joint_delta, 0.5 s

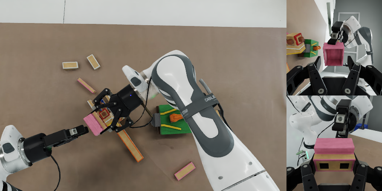R joints 37 32 -13 -86 84 83 -120, 450 138 266, -60 79 -14, 80 60 1, 64. L joints -5 -30 -3 -157 -101 114 36, 432 171 279, 37 -92 -14, 8 -12 99, 67. Camera 452 1 864, 15 -2 -99, 0 -100 2

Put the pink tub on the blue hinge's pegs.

R500500500500500500500459 L487516471516467536500501
